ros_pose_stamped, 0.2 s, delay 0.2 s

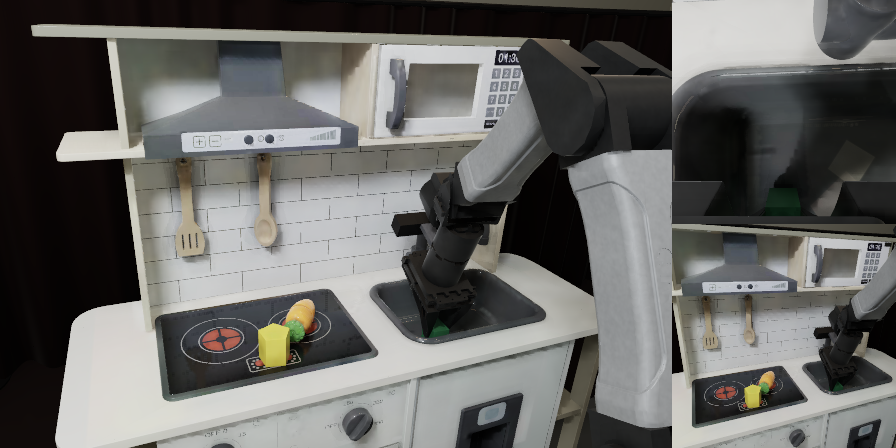R 411 -66 -27, 40 -1 -92, -4 -100 0, 22. Camera -153 330 412, 86 -34 -37, -36 -93 3
pose: {position: {x: 0.4108, y: -0.0656, z: -0.0268}, orientation: {x: 0.978, y: -0.020, z: 0.206, w: 0.003}}
gripper: {position: 0.0225}

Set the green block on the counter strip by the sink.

pose: {position: {x: 0.4002, y: -0.0665, z: 0.0514}, orientation: {x: 0.976, y: -0.020, z: 0.218, w: 0.005}}
gripper: {position: 0.0103}
